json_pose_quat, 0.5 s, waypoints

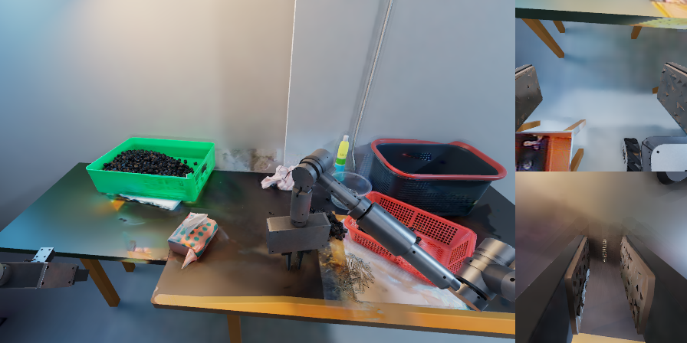R 505 -101 18, 1 0 -100, 13 -99 0, 19. L 429 454 79, 55 2 -83, 1 -100 -2, 78. Base. Camera 80 0 606, 83 0 -55, 0 -100 0
{"right": {"position": [0.505, -0.101, 0.018], "rotation": [0.001, 0.998, 0.065, 0.002], "gripper": 0.019}, "left": {"position": [0.429, 0.454, 0.079], "rotation": [0.009, -0.958, -0.002, -0.288], "gripper": 0.078}, "base": [0.000, 0.000, 0.000]}

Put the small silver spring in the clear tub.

{"right": {"position": [0.505, -0.100, 0.012], "rotation": [0.000, 0.998, 0.066, 0.003], "gripper": 0.013}}
